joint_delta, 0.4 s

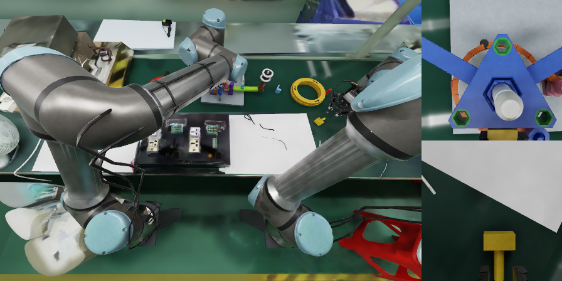R joints 46 -65 96 -112 -88 15, 507 -600 68, -9 14 -99, 86 51 0, 24. L joints 53 -57 77 -110 -90 -210, 638 -7 117, -1 0 -100, -12 -99 0, 26. Camera 76 1 753, 38 0 -93, 1 -100 0

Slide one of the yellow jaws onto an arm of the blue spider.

L501503495503500501474
